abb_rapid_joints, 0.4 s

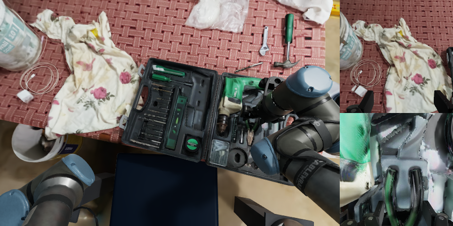R joints -54 -99 -128 -47 94 39, 406 -267 47, -6 1 -100, -5 -100 -1, 60. L joints -45 -55 -110 -85 73 41, 376 496 428, 46 2 -89, 2 -100 -1, 88. Camera 221 -15 737, 23 10 -97, 16 -98 -6
T_ROB_R: MoveAbsJ [-54.0,-98.6,-127.9,-46.9,94.2,38.6], vmax, fine, tool0;
T_ROB_R: g_MoveTo 59.8;
T_ROB_L: MoveAbsJ [-44.7,-54.9,-109.9,-84.8,72.8,41.1], vmax, fine, tool0;
T_ROB_L: g_MoveTo 87.6;

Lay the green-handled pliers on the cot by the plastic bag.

T_ROB_R: MoveAbsJ [-54.0,-99.2,-128.0,-46.3,94.2,38.6], vmax, fine, tool0;
T_ROB_R: g_MoveTo 59.2;
